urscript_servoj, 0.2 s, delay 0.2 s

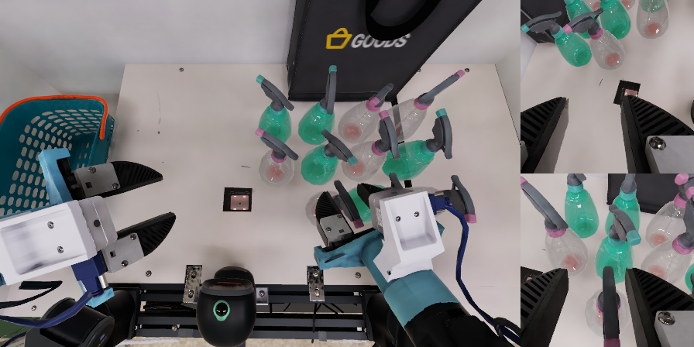R joints 73 47 -36 -50 64 76, 210 -160 207, 75 18 -63, 24 -97 1, 49. L joints -22 51 -56 -26 63 65, 194 115 269, 41 -58 -70, -91 -27 -32, 43. Camera 140 -26 583, 28 1 -96, 1 -100 -1
servoj([1.2827, 0.8204, -0.6346, -0.8646, 1.1213, 1.3264]) # right
rq_move(122) # right
servoj([-0.3780, 0.8924, -0.9785, -0.4621, 1.0933, 1.1360]) # left
rq_move(137) # left

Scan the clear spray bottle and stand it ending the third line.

servoj([1.2811, 0.7936, -0.6433, -0.8458, 1.1367, 1.3098]) # right
rq_move(119) # right
